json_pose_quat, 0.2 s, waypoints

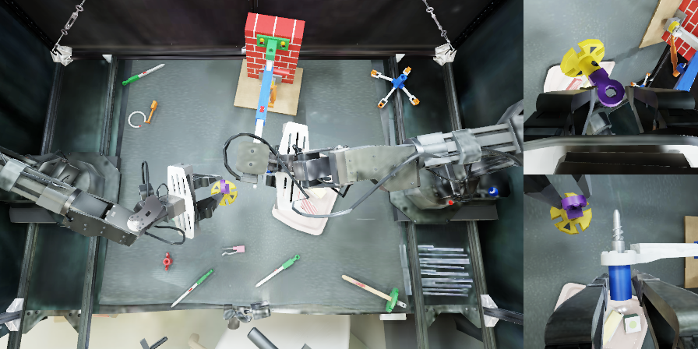R -6 -27 269, 22 48 -85, 97 -12 19, 18. L -30 75 195, 48 -55 -68, 84 6 54, 30. Camera -165 -10 877, 23 -1 -97, -1 -100 1
{"right": {"position": [-0.006, -0.027, 0.269], "rotation": [0.105, -0.705, -0.654, -0.255], "gripper": 0.018}, "left": {"position": [-0.030, 0.075, 0.195], "rotation": [0.397, 0.686, 0.609, -0.005], "gripper": 0.030}}

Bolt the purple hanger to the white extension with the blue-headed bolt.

{"right": {"rotation": [0.104, -0.705, -0.654, -0.254], "gripper": 0.000}, "left": {"position": [-0.014, 0.076, 0.235], "rotation": [0.418, 0.722, 0.549, -0.055], "gripper": 0.000}}
